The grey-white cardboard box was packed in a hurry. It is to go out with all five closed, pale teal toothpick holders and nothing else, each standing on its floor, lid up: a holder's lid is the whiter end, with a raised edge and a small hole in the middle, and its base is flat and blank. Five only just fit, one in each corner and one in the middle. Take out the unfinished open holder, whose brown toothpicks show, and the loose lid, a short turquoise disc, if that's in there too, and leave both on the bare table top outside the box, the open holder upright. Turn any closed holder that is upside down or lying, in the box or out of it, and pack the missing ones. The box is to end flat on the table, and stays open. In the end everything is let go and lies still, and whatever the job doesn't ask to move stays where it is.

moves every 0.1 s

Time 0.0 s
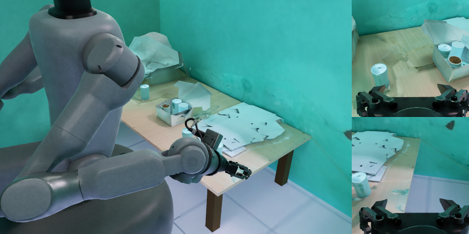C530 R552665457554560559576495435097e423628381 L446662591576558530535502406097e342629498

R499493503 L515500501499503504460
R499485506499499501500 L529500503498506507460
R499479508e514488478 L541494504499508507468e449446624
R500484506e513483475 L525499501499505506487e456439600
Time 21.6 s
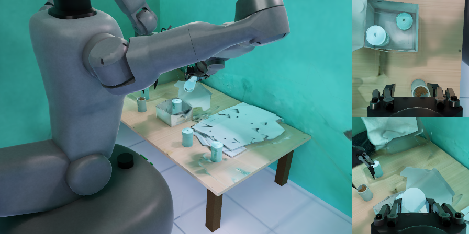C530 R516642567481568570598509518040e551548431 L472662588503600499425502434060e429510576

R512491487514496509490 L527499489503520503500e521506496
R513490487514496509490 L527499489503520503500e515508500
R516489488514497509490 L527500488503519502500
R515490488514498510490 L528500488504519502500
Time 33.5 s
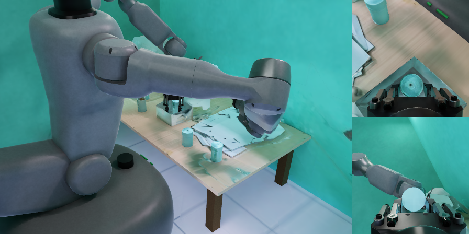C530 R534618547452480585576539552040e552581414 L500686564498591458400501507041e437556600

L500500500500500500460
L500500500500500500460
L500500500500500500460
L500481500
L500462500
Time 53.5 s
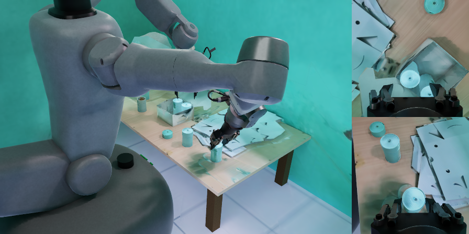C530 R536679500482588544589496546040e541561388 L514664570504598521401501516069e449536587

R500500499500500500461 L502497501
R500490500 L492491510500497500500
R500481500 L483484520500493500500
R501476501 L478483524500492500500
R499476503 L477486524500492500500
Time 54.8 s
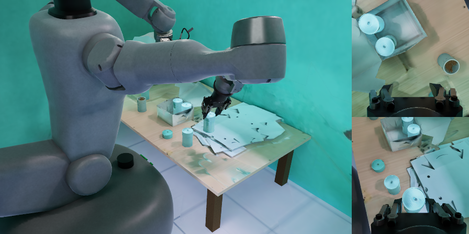C530 R529654513486588546594497534040e539551391 L487655597498598519401501485069e417532597

R483487525499505499490 L475499526499492500500
R482488530500505499490e510476534 L475500526500492499500
R479491529500504499490e509471539 L476501526500491499500
R481496528499505499490 L476503524500491500500e478501502
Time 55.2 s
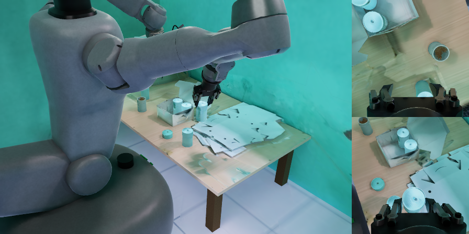C530 R523650524491588547597497524040e543543403 L477656607496598518404501473069e406534599

R479500529499506500490 L477505525500492500500e480502501
R479500532500505499490e505477550 L477505525499492499500
R478499533500505499490e501472554 L480510523499491499500
R480501530499506499490 L485515520500491500500
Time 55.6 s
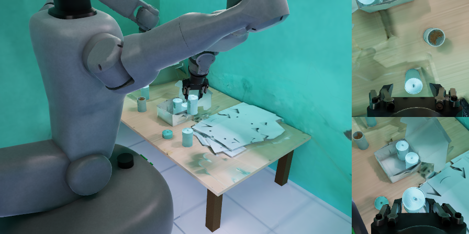C530 R517649535495588548599497515040e545536420 L469659615495598517407501463069e399536600

R480501531500506499490 L486518518500492500500
R481501533500506499490e495486552 L488514509499495500500
R480501534500506500490e492486554 L494506503
R482502533500505499490
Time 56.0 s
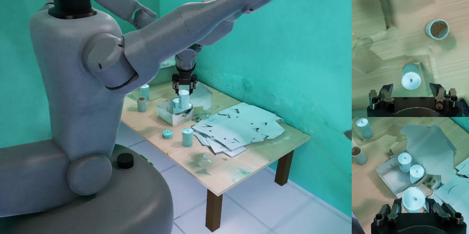C530 R508650549501588547600497503040e543532442 L465663619494599516410502457069e397538601

R482504533500506499490
R482506530500506499490 Le505496498
R484505527501504499490 Le506495498
R489503520501503500490
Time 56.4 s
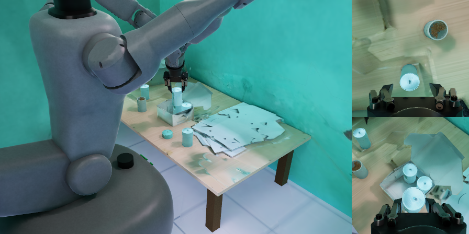C530 R503652559505588547600496496040e541532456 L464664619494599516410501457069e399537600

R493506515500503500490e503515517 L501498502
R495508512500504500490e505519514 L502497502
R494508509500503500490 L502497501
R496505509501502500490 L502498501
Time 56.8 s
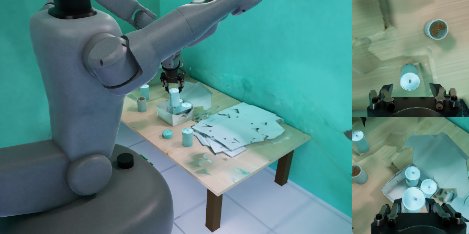C530 R500656564508588547600496491040e542538463 L464664619494599516410501457069e399537600

R497504507501502500490 L501498501
R498504505e506516504 L501498501
R498503505500502500490e507519502 L501498500e504495498
R498503506 L501498500e505494497
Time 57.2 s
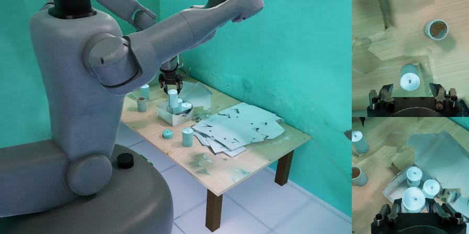C530 R499658565509588547599496488040e543543465 L465664619494599516410501457069e399536600

R499502507 L501498501
R499502504500502500490
R500501503e504511500
R500500502e505510498
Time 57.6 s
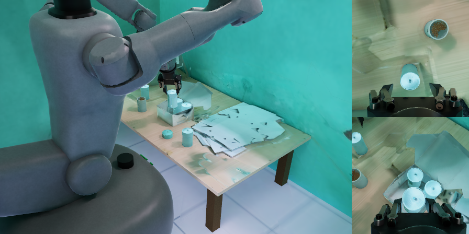C530 R499659566510588546599496487040e543546467 L465664619494599516410501457069e400536600

R501499502
R502498502
R502498501
R502499501
R502499501
R502499501
R502499501
R502499501
R502499501
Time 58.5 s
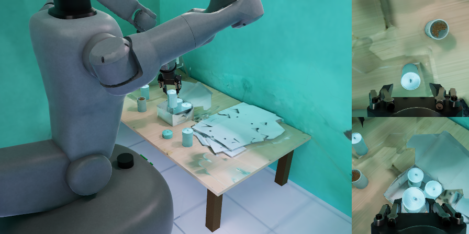C530 R499659566509588546599497486040e544547466 L465663619494599516410502457069e400535600

hold
hold
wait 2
R503503500
R505507501
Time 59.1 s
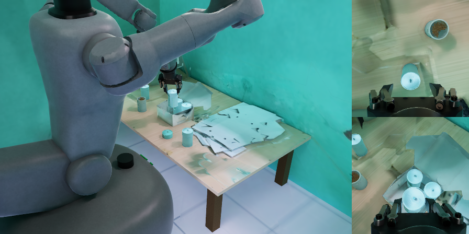C530 R499659567510588547599496487040e544548466 L465663619494599516410502457069e400535600

R504513500
R501517499e507522500
R499521498e508527500
R498522498
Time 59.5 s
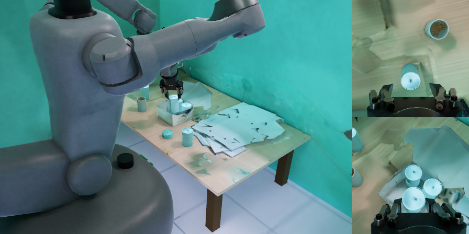C530 R500665567510588547599496487040e546555467 L465663619494599516410502457069e400535600

R499523499
R499523497
R498520497e505523499
R499516497e505523496
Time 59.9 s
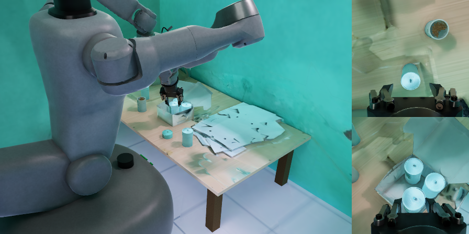C530 R500673566510588547599496487040e547561468 L465663619494599516410502457069e400535600

R499512497
R499509498
R499508498
R499507495e504514494
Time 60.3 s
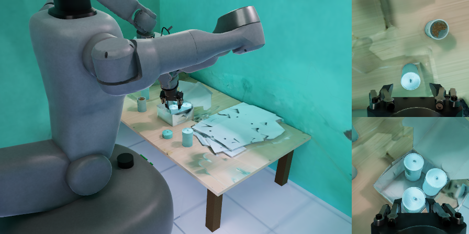C530 R500676566510588547599496486040e548566467 L465663619494599516410502457069e400535600

R498504494e505514492
R497502494
R497503496
R497505497
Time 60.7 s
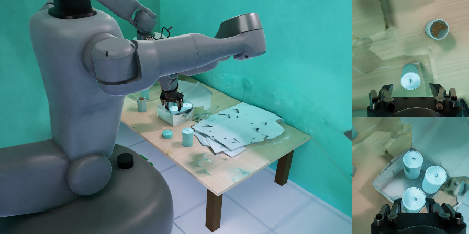C530 R500677564510588547599496486040e549569465 L465663619494599516410502457069e400535600

R497504498
R498503498e501507497
R498502499e501506497
R498501499
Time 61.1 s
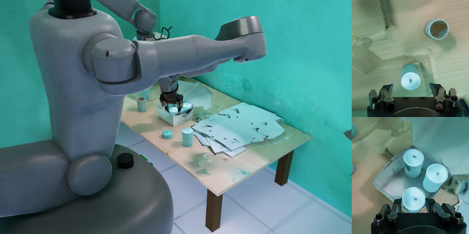C530 R500678564510588547599496486040e549571465 L465663619494599516410502457069e400536600

hold
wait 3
R499501499500499500514 L500510502
R499500499500499500506 L499519504
R499492499 L496527504
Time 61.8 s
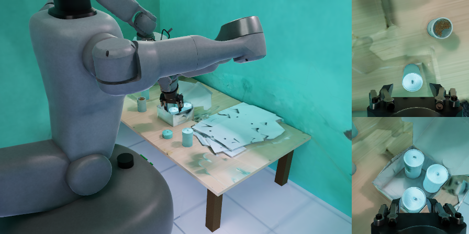C530 R500678564509588546599496487047e550571464 L465667620495599516410502457069e401537600

R499485499 L496525503
R500482501e502497493 L497521503
R500488501e502502494 L498514501
R499491500 L498507500
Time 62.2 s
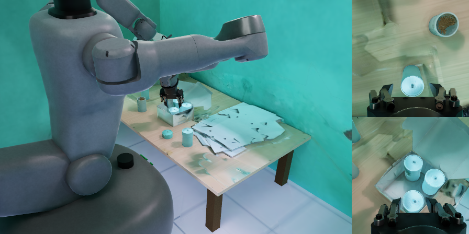C530 R500673564510588547599496487046e550569462 L464674621495599516410502457069e404540602

R499491499 L499503500
R499490500 L499503500
R500491501 L499503500e507498499
R500493500 L499503499e507498499
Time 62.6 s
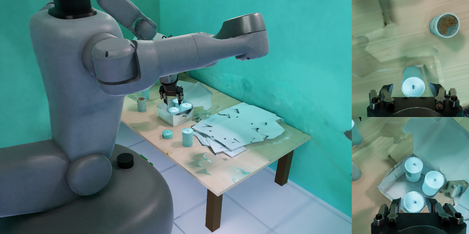C530 R500670564509588547599496487046e550568462 L465674621495599516410502457069e404540602

R500494500 L497502500
R500494500e501501497
R500493500e501501497
R499496500
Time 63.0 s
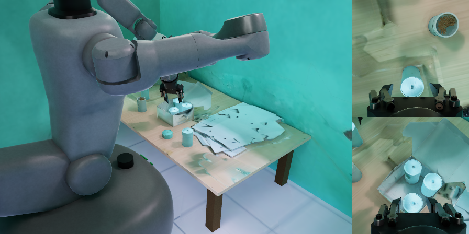C530 R500667564510588547599496487046e551568461 L464674621494599516410502457069e405540602

R498499499
hold
hold
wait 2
L499501500500500501460
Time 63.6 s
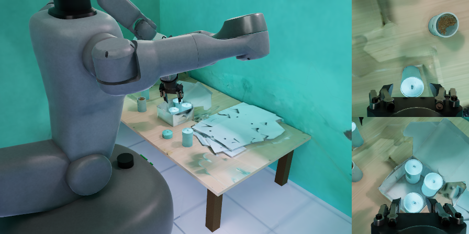C530 R500667564509588547599496487046e551568461 L464674621494599516410502457064e405540602

L500501500500500501460
L500501500500500501460
L499501499500500500461
L499501498500500500461
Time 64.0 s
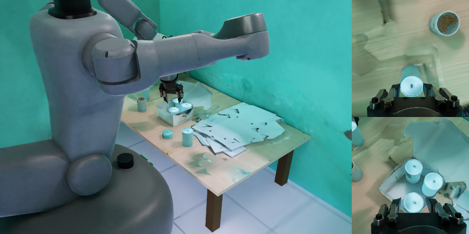C530 R500667564509588547599496487046e551567460 L464674622494598517410502457040e405539601

L499501498500500500461
R509496488 L500493497
R517492477 L501484495
R523489471 L503478495500501500490
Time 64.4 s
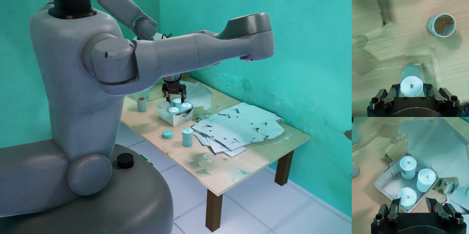C530 R503665560509588547599496487046e552566455 L464672621493598516410501457040e404538601

R522490470 L508480490500504500490
R522490469 L510483483500506500490
R522490469e500481459 L512483480500507500490
R523490470e497478459 L516484475500509500490
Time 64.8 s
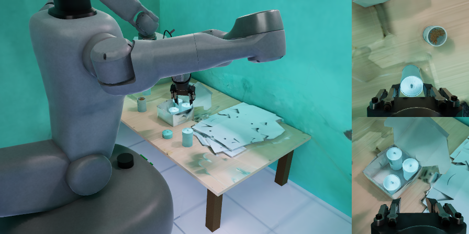C530 R512660547509588547599497487046e553560437 L468664614494598517407501463040e405533599

R524491469 L519486471500510499490
R523492468 L520487468500511499490
R522490469 L519488468500511500490
R522490470e488483457 L520487468500511500490
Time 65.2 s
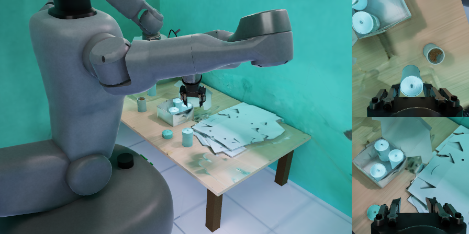C530 R520657535509588547599496488046e551556419 L475660602497598517403501477040e410529596

R522490470e485481458 L519488467500510500490
R523491468 L518488467500510500490
R522492468 L518488467500511500490
R522491469e480493457 L518488468500511500490
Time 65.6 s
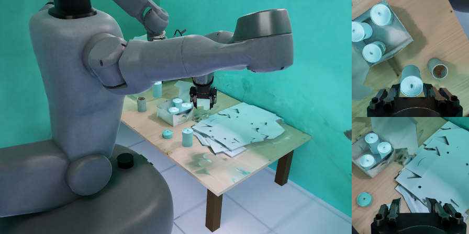C530 R529652524509588547599496488046e545552402 L483655590499598518400501491040e417526593

R522490470e478491460 L518489468499511500490
R522492468 L518490468499510500490
R520493471 L516492471500509500490
R514495482e484498477 L509496480500507500490
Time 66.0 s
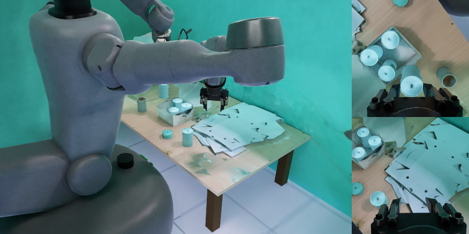C530 R536649513509588547599496488046e537552387 L490651579502598518400501504040e423523590

R512496485e486492485 L504502486500505501490
R512497484 L503506488499505501490
R512498484 L504506489499505500490
R510498487 L503505491500504500490
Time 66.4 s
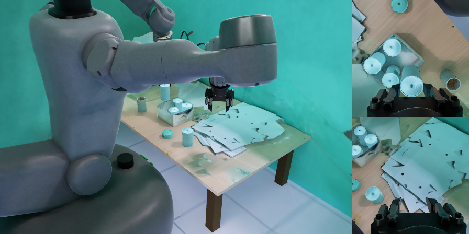C530 R540647508509588547599496488046e532549382 L492652576503598518400501510040e426523589

R508499489e491490494 L502505492500504501490
R507499491e492488497 L502505493499503501490
R507500492 L501504494499502500490
R506500493 L502503495500502500490
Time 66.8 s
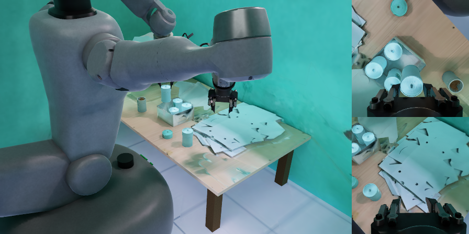C530 R542646505509588547599496488046e530546380 L493653574503598517401501513040e428523589

R505499494e494486501 L501503494
R505498495e493480504 L501503494500503501490
R506500493 L501503495
R504501495 L500503496
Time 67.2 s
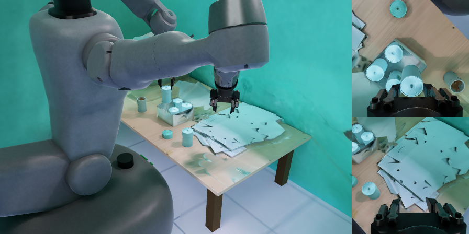C530 R543645504509588547599497487046e528542380 L493653573503598518401501515040e429523588

R503501498e498493502 L500503497
R502501499e499493503 L500502497
R502500498 L500502498
R502500499 L500501498
